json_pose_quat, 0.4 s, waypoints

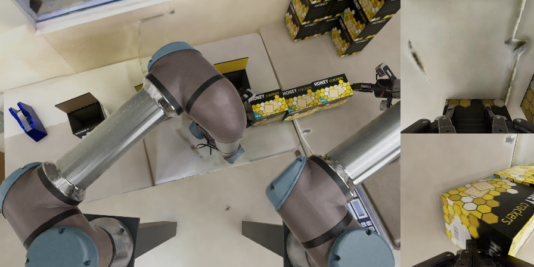R 613 -605 93, 38 66 -65, -19 74 64, 0. L 501 -179 38, 12 -48 -87, 97 25 0, 43. Camera 76 -2 1160, 30 3 -95, 0 -100 -3
{"right": {"position": [0.613, -0.605, 0.093], "rotation": [0.218, -0.019, 0.908, 0.358], "gripper": 0.000}, "left": {"position": [0.501, -0.179, 0.038], "rotation": [0.201, 0.593, 0.764, -0.157], "gripper": 0.043}}

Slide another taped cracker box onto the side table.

{"right": {"position": [0.620, -0.636, 0.091], "rotation": [0.216, -0.018, 0.907, 0.361]}, "left": {"position": [0.511, -0.216, 0.040], "rotation": [0.205, 0.593, 0.762, -0.157], "gripper": 0.044}}
